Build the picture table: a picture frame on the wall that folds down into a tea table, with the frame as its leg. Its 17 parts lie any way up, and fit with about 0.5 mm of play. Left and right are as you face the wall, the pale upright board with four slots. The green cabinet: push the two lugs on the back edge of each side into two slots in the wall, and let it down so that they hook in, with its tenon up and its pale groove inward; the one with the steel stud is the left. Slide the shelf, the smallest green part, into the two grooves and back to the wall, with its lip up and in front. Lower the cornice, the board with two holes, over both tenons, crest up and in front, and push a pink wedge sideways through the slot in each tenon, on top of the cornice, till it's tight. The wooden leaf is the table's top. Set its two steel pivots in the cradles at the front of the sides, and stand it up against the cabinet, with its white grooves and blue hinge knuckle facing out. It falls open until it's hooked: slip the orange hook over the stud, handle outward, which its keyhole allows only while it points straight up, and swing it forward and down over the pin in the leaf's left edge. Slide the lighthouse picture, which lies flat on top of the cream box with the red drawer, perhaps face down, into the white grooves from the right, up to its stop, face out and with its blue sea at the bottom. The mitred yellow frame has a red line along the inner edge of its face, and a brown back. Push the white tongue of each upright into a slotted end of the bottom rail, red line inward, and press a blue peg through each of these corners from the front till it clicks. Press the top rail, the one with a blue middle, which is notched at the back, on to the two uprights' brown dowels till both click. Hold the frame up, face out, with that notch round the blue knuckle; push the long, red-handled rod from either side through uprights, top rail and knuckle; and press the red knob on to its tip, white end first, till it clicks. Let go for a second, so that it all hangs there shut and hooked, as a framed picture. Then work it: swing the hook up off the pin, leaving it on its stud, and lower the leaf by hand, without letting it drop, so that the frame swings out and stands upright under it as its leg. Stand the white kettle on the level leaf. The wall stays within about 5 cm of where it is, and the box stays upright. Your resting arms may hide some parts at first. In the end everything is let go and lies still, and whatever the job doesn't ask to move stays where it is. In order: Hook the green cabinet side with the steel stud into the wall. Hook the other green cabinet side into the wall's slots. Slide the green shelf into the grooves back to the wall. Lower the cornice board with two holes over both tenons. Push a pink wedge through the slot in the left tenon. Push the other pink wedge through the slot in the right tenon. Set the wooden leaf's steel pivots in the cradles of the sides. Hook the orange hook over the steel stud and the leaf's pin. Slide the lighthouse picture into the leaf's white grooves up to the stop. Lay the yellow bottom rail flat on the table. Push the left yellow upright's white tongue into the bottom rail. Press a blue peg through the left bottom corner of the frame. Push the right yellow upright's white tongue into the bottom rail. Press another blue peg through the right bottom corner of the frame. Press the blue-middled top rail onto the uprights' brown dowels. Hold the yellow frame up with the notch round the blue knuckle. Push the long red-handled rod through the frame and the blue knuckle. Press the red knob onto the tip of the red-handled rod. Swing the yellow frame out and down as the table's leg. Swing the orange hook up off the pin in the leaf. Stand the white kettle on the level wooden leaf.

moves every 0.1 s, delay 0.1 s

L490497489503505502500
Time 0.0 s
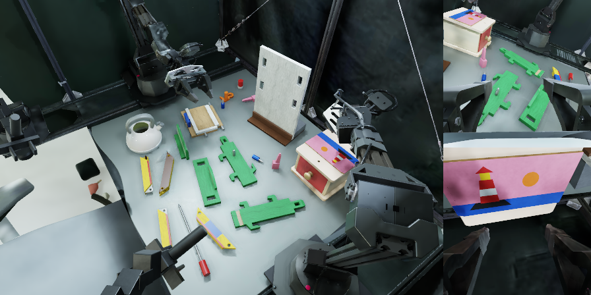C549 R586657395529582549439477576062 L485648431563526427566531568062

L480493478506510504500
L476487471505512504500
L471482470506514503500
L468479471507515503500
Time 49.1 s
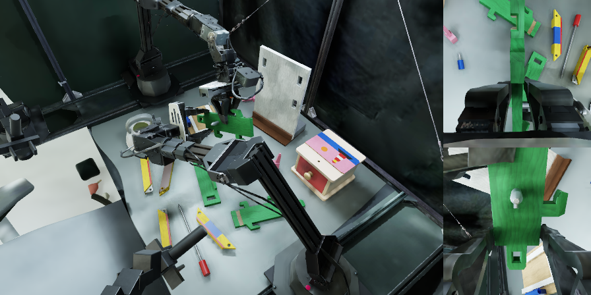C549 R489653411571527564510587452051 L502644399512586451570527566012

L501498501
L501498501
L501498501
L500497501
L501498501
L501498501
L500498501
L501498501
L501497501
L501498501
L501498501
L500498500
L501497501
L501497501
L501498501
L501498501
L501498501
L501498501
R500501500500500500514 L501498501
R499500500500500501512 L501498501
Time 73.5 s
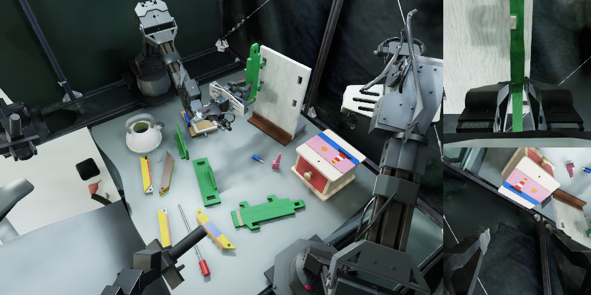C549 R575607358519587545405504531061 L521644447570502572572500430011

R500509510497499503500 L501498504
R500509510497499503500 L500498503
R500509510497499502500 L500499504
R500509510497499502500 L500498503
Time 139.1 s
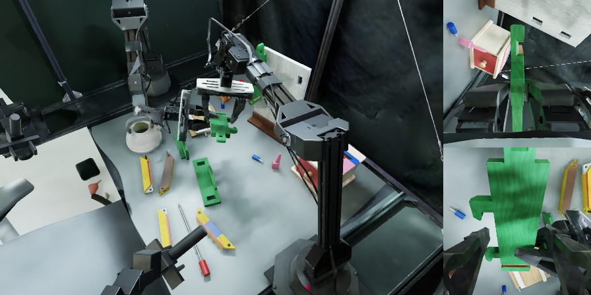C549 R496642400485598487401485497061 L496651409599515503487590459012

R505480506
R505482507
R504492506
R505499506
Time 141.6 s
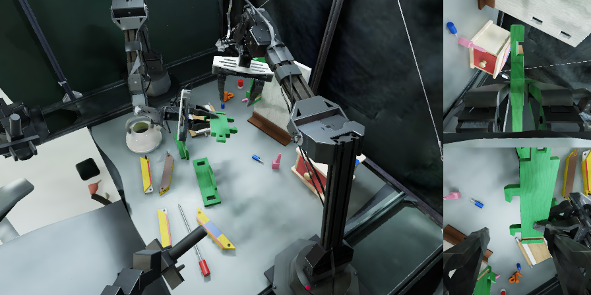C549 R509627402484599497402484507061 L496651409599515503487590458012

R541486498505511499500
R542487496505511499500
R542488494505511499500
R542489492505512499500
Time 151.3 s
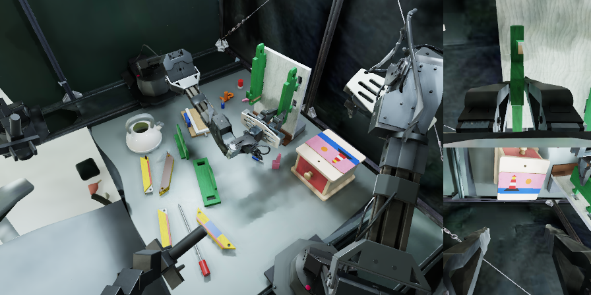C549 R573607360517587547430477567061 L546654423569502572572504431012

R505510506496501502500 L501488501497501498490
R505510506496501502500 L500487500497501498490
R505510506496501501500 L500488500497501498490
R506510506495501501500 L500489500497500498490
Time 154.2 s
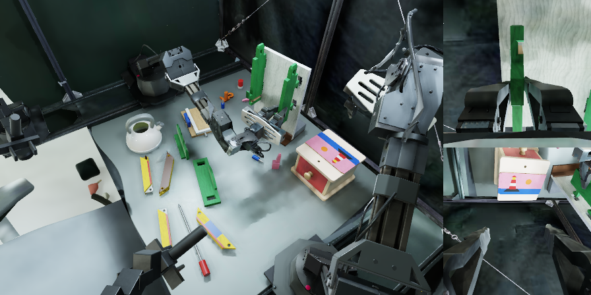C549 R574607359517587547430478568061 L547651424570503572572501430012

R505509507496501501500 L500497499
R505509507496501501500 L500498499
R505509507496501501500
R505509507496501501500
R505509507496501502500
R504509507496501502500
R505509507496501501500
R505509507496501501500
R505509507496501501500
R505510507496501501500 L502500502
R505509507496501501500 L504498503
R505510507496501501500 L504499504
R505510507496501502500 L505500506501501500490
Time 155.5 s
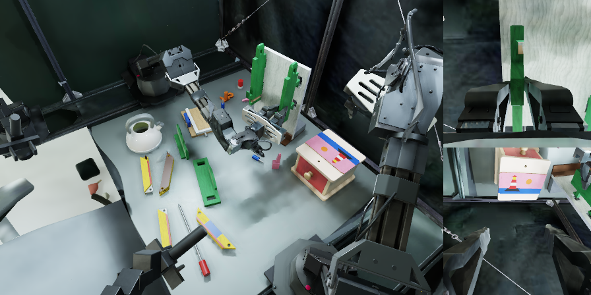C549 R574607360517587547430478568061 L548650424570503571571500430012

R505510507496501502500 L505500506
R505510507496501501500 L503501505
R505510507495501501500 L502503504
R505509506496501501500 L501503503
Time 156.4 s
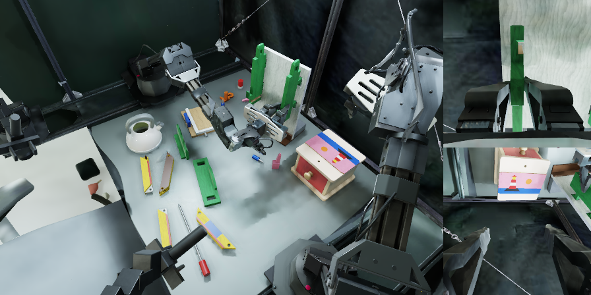C549 R574607360517587547430478568061 L549649425571503570571500429012

R505510507496501501500 L501503502
R506509507496501501500 L501503502
R505509507495501501500 L501503502
R505509507496501501500 L501503502
R505510506496501501500 L501503502
R504509507496501502500 L501503502
R504509507496501501500 L500503502
R505510507495501501500 L501503502
R505510506496501502500 L500503502
R505510507496500502500 L500503502
R505509507496501501500 L500502501
R506509507496501501500 L500502502
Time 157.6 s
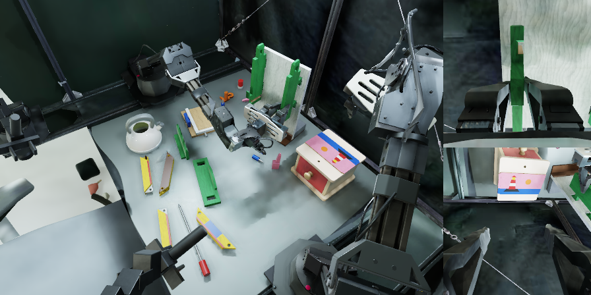C549 R573607360517587547430477567061 L549649425571503570571500429012

R505510507495501501500 L500503502
R505509507496501501500 L500503501
R505510507496501501500 L501502502
R504509507496501501500 L500502501
R505509508496501501500 L500503501
R505509507496500501500 L500502502
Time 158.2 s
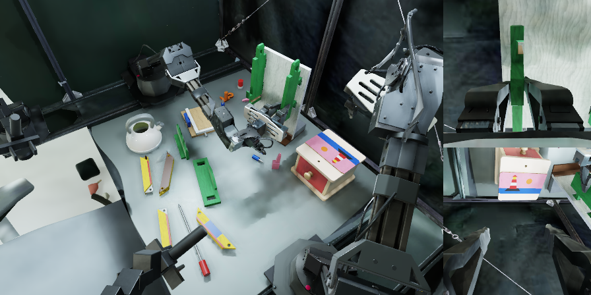C549 R574607359518587547430478568061 L549649425571503570571500429012

R504509507496500501500 L500502501
R505509507496501501500 L500503502
R505509507496501501500 L500504502500500500490
R504509507496501502500 L500503502
R504509507496500502500 L500504502
R505509507496500501500 L500502502
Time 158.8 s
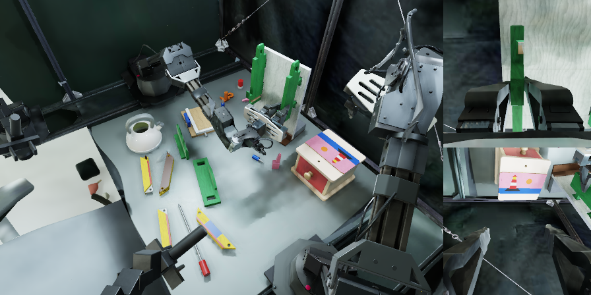C549 R573607360517587547430477567061 L549650425571502570570500429012

R505509506496501501500 L500502502
R506510507495501501500 L500502502
R506510507495501501500 L500502502
R505509506496501501500 L500502502
R505509507496501501500 L500502502
R505510507496501501500 L500502502
R505509507496501501500 L500502501
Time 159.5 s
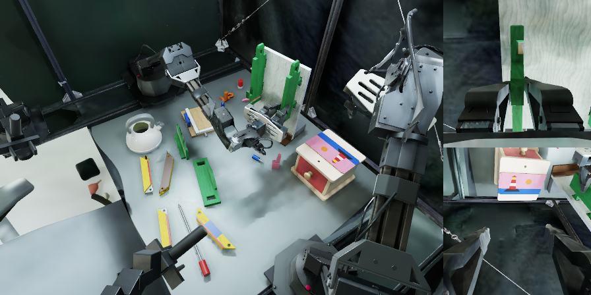C549 R573607360517587547430478567061 L549650425571502570570500429012

R505509507496501501500 L500501501
R505509507496501502500 L500502501
R505509507496501502500 L500503502
R505509507496501501500 L499502502
R505509507496501501500 L499501502
R506509507496501501500 L500502501
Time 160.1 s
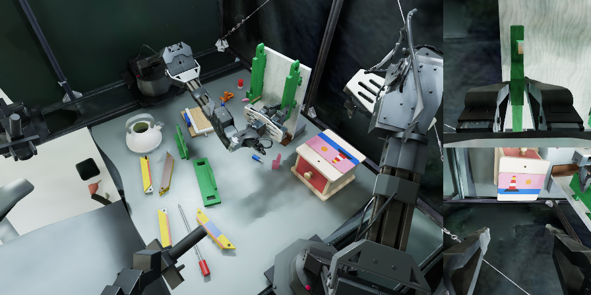C549 R573607360517587547430478567061 L549650425571502570570500429012

R506510507495501501500 L500501501
R506510507495501501500 L500502501
R505509507496501501500
R505509507496501501500 L500501501
R505509507496501501500 L500501501
R505510507496501502500 L501501503
R505509507496501501500 L503501505
R505509507496501501500 L505501507
R505510507496501501500 L507502509
R505509507496501501500 L508502510
R505509507496501501500 L510501512
R505510507496501502500 L512500514
R505509507496501502500 L512502515
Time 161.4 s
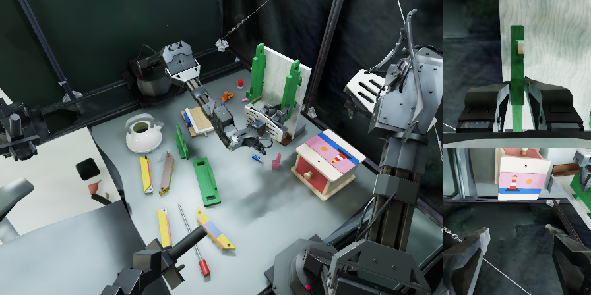C549 R574607360517587547430478568061 L550650427572502570570500428012

R505509507496501501500 L509502511
R505509507496501501500 L504501507
R505509506496501501500 L503499505
R506510507496501501500 L503500505
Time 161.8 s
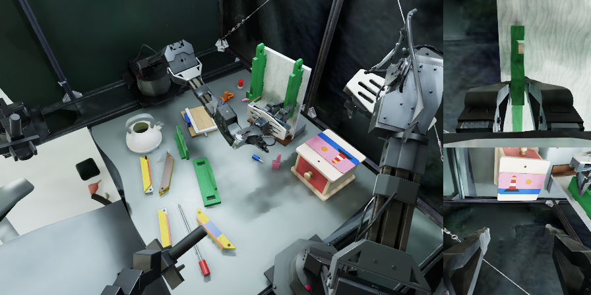C549 R574607360517587547430478568061 L551651428572503570570500428012

R505509507496501501500 L503500505
R505509507496501501500 L503499505
R506510507495501501500 L503499505
R505509507496501501500 L503500505
R505509507496501501500 L503499505
R505509507496501501500 L503499504
R505509507496501502500 L503500505
R504509507496501502500 L503499505
R505509507496501501500 L503500505
R505509506496501501500 L503499504
R505509507496501501500 L503500505
R505510507495501501500 L503499505
R505509506496501501500 L503500505
R505509507496501501500 L503499505
R505509507496500501500 L503499504
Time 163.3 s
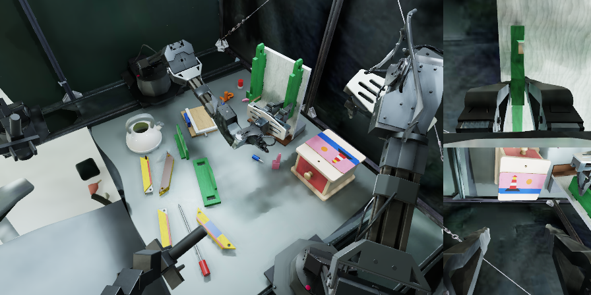C549 R573607360517587547430478567061 L551651428572503570570500428012

R505510507496501502500 L503499504
R505509507496501502500 L503499504
R505509507496501501500 L503500504
R506509507496501501500 L503500505
R505509506496501501500 L503500505
R506510507496501501500 L503502503499499500490
R506510507496501501500 L502505503499499501490
R505509507496501501500 L502508503
R505509507496501501500 L501509501
R506509506496501501500 L501513501
R505509507496501501500 L501514502
R506509506496501501500 L501517502
R506509506495501501500 L501520501
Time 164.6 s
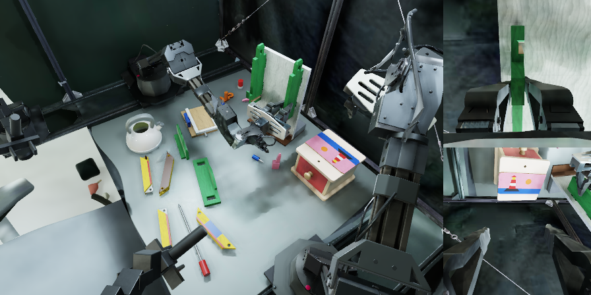C549 R573607360517587547430477567061 L552651428572503570570499428012

R505509506496501501500 L500519501
R505509507496501501500 L501518502
R505509507496501501500 L501515502
R506509507496501501500 L501515502
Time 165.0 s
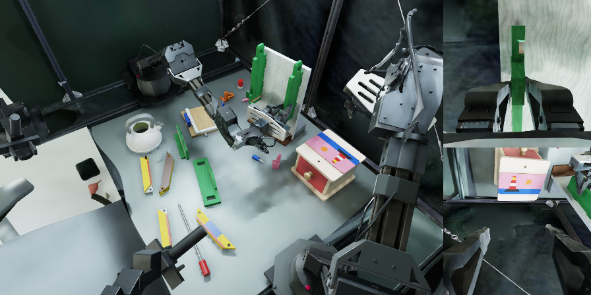C549 R573607360517587547430478567061 L552652428572503570570499428012

R505510507496501501500 L500515501
R505509507496501501500 L501515502
R505509507496501501500 L501514502
R505509507496501501500 L500514501
R505510507496501502500 L501514501
R505509507496501502500 L501515502
R505510507496501501500 L500514501
R506510507496501501500 L501514502
R506509507496501501500 L501514502
R505510506495501501500 L501514502
R505510507495501501500 L501514502
R505509507496501501500 L500514501
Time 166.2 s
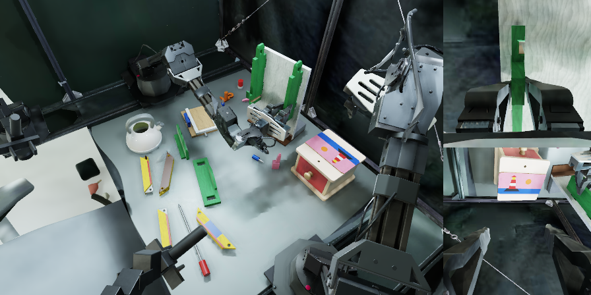C549 R573607360517587547430478567061 L552653428572503570570499428012

R505509507496501501500 L501511501
R505509507496501502500 L500510501
R505510507496501502500 L501510502
R505509507496501501500 L501510501
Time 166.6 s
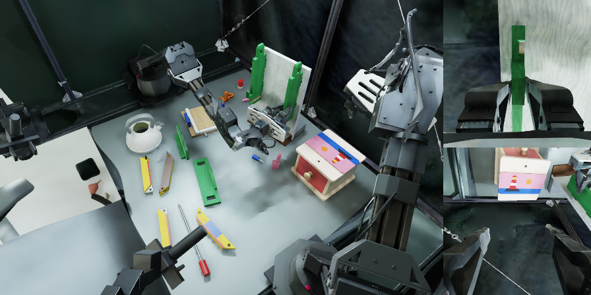C549 R573607360517587547430477567061 L552653428571503570570499429012

R505509507496501501500 L500510501
R505509506496501501500 L500510501
R505509506496501501500 L500510501
R506510507496501501500 L500510501
R506510507495501501500 L500510501
R505509507496501501500 L501510501
R505509507496501501500 L500510501
R505509507496501502500 L500505500
R505510507496501502500 L500500500500500500490
R505509506496501501500 L501500501500500500523
R506509506496501501500 L500501500500500500523
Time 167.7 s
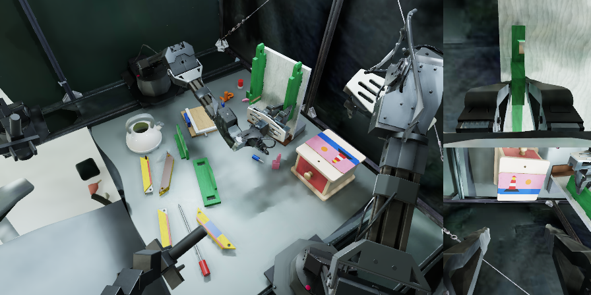C549 R573607360517587547430477567061 L552653428571503570570498429016

R506509507496501501500 L500500500500500500518
R506509507496501501500 L497498493
R505509507496501501500 L494499487501503500500
R506510507495501501500 L493498486502503500500
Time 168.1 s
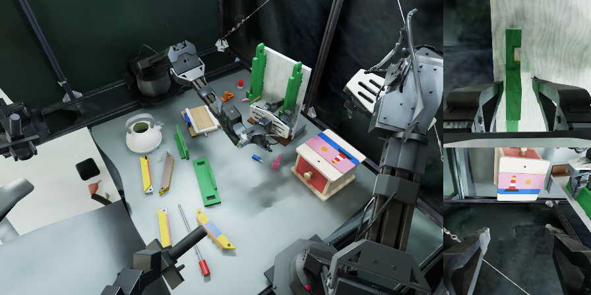C549 R573607360517587547430477567061 L553654432569504573573498431034

R506509506496501501500 L494498486502503500500
R505509507496501501500 L494498486501504500500
R505510507496501501500 L494499485501504500500
R506509507496501501500 L494498486501504500500
R505509507496501501500 L494498486502504500500
R505509507496501501500 L494497486501504500500
R505509507496501501500 L494497485501504500500
R505509507496501501500 L486498477501504500500
R505509506496501501500 L479497469501505500500
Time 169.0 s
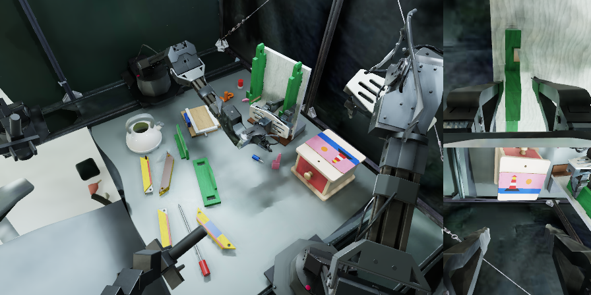C549 R574607360517587547430478567061 L553654432568504573573497432034

R505509507496501501500 L478497468502506500500
R505510507495501502500 L477497466502506500500
R505510506496501502500 L479498469502505500500
R505509507496501501500 L481499472502505501500
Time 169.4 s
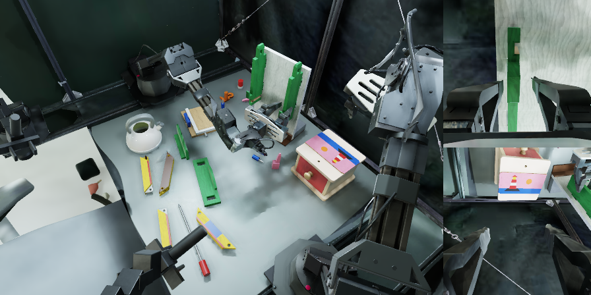C549 R573607360517587547430478567061 L548653427569504572572497431034

R505509507496501501500 L483498473501505501500
R506510507495501501500 L485499476501505500500
R505509507496501501500 L488498479501504500500
R505509507496501501500 L490499482502504500500
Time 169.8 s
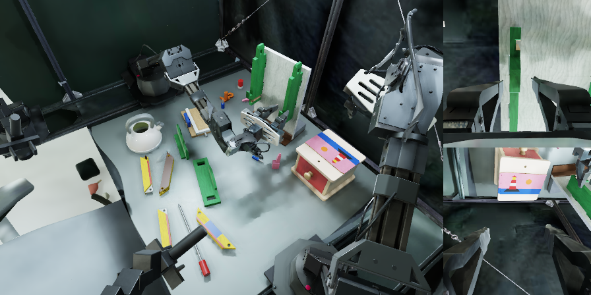C549 R573607360517587547430478568061 L546653424570504571571497430034

R505509507496501501500 L493498486502504500500
R505510507496501502500 L494498489502503501500
R505509507496501501500 L496498491502502501500
R505509507496501501500 L498498494
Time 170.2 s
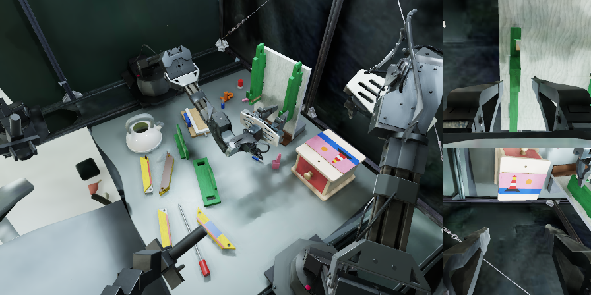C549 R573607360517587547430478567061 L546654424570504571572497430034

R505509507496501501500 L498499494
R505509507496501501500 L498498493
R505509507496501501500 L496497491502503500500
R505509507496501502500 L495497488502503500500
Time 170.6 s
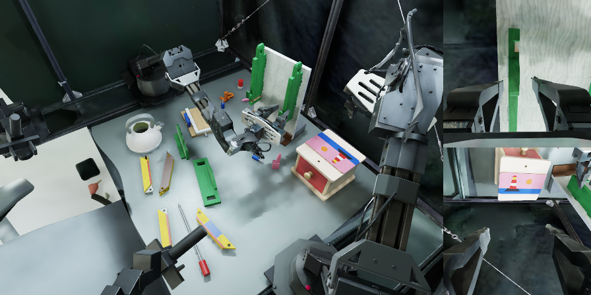C549 R574607359517587547430478568061 L547654425569504572572498431034

R504509507496501502500 L495497488502503500500
R505509507496501501500 L494497488502503500500
R505509507496501501500 L494497488501503500500
R505509507496501501500 L494498488501503500500
R505509507496501501500 L494497488501503500500
R505509507496501501500 L495497487501503500500
R505509507496501501500 L494497488502503500500
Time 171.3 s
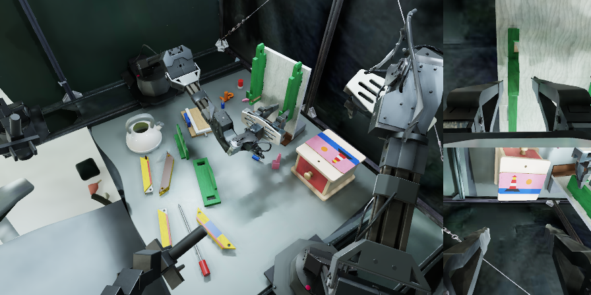C549 R574607359517587547430478568061 L547654425569504572572497431034

R504509507496501502500 L494498488502503500500
R505509507496501501500 L495497488502503500500
R505509506496501501500 L495497488502503500500
R505509507496501501500 L495498487502504500500
R505509507496501501500 L495497487501504500500
R505509507496501501500 L495497488501504500500
R504509507496501502500 L494498488502504501500
R504509507496501502500 L494497488502503500500
R505510507496501501500 L494496488502503500500
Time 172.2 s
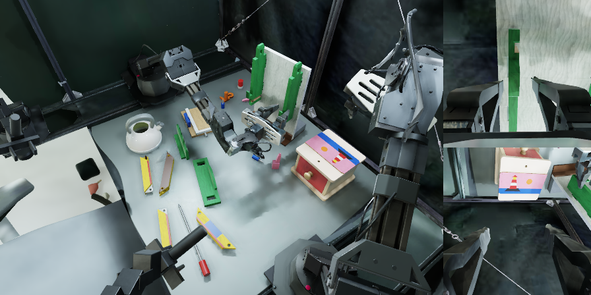C549 R574607359517587547430478568061 L547654425569504572572498431034

R505509507496501501500 L495496488501503500500
R505509507496501501500 L495497488501503500500
R505509507496501501500 L495497487501504500500
R505509507496501501500 L495497488502503500500
R504509507496500502500 L494497488502503500500
R505509507496501501500 L484498480501502500500
R505509507496501501500 L474498472500501500500
R505509507496501501500 L463488465494504504500
R505509507496501501500 L455477459489509508500
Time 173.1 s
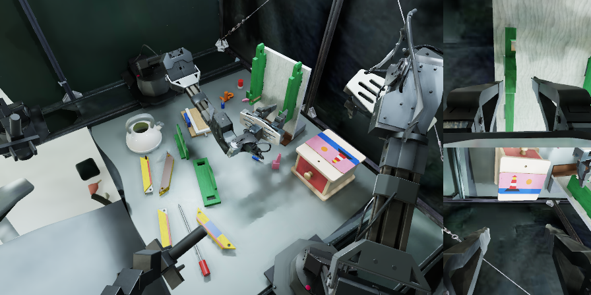C549 R574607360517587547430478568061 L543654423566507575575497434034

R505510507496501502500 L451465460485512510500
R505509507496501501500 L449458466483513511500
R505509507496501501500 L449460472483513512500
R505509507496501501500 L448462476483513513500
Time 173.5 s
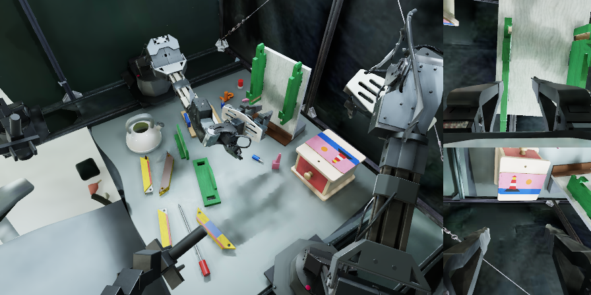C549 R574607360517587547430478567061 L528644415571529564569492428034

R505509507496501502500 L449467479485514512500
R505509507496501502500 L451470482486513511500
R505509506496501501500 L458476484489512508500
R506509507496501501500 L457478486490512508500
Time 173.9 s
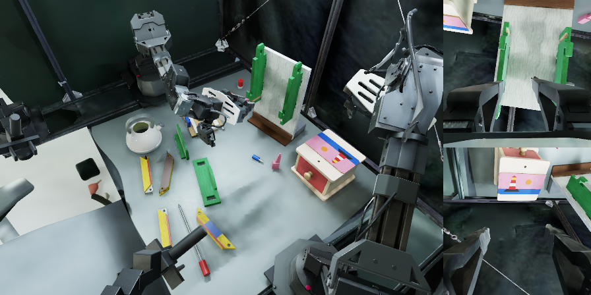C549 R573607360517587547430477567061 L515634412571549550563487424034

R506510507496501501500 L455480488490512509500
R505509507496501501500 L457481488490512509500
R506510507495501501500 L455482490490512509500
R506510507495501501500 L454483492490513509500
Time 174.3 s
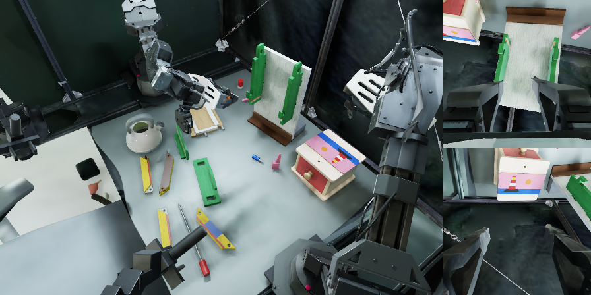C549 R573607360517587547430477567061 L503629411569562537558483421034

R505509507496501501500 L456483492491513508500
R505509507496501502500 L455485493491513509500
R505509507496501501500 L453486495491513509500
R505509507496501501500 L454487496491513509500
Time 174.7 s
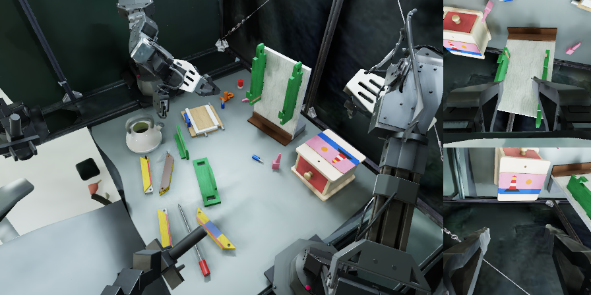C549 R573607360517587547430478567061 L491623412564573523553479418034

R505509507496501501500 L453488497491513509500
R505509507496501501500 L452489499491513510500
R505509507496501501500 L454490499491513509500
R505509507496501501500 L453490501491513509500
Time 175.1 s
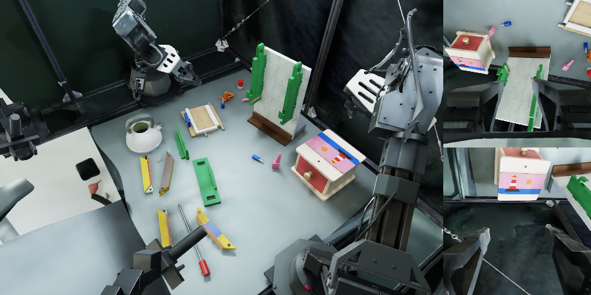C549 R573607360517587547430478567061 L478618414557582507548474416034

R505509507496501501500 L453491502491513510500
R505510507496501502500 L454493502492513509500
R505509508496501502500 L454494504492513509500
R505509507496501501500 L453494506492513510500
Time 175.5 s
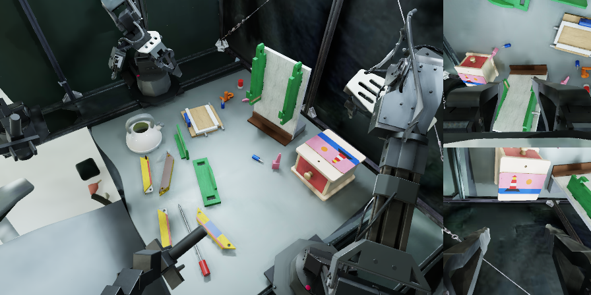C549 R573607360517587547430478567061 L465615418547588492542470415034

R505509507496501501500 L455495506493513510500
R505509507496501501500 L455496508493513510500
R505509506496501501500 L454497510493514510500
R505509507496501501500 L456498509493514509500
